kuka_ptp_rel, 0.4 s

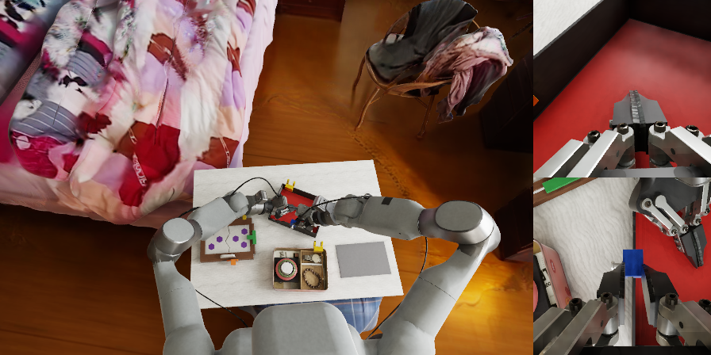R joints 48 51 -116 102 89 -13 -10, 470 -81 125, 20 46 -87, 90 -43 -2, 16. L joints -12 -73 95 -55 -76 -14 32, 557 -99 42, 11 -80 -59, -99 -12 -1, 0. Camera 49 49 1391, 44 -2 -90, -6 -100 -1

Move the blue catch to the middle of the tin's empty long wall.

R: PTP_REL {A1 1.81, A2 -3.79, A3 -1.58, A4 7.10, A5 -5.24, A6 -0.22, A7 1.34}
R: GRIP(0.0)
L: PTP_REL {A1 0.05, A2 -0.19, A3 0.00, A4 0.56, A5 0.03, A6 -0.15, A7 0.72}
